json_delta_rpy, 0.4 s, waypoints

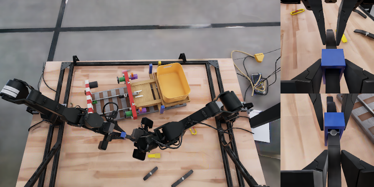R -121 37 108, 20 70 -69, 97 -26 2, 15. L -108 88 109, -22 -84 -50, -97 25 -1, 25. Camera -315 -10 1017, 43 1 -90, -1 -100 -1

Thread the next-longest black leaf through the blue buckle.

{"right": {"position": {"x": 2.2, "y": 8.0, "z": -2.2}, "rotation": {"roll": -0.5, "pitch": 0.0, "yaw": 0.0}, "grip": 0.00}, "left": {"grip": 0.00}}
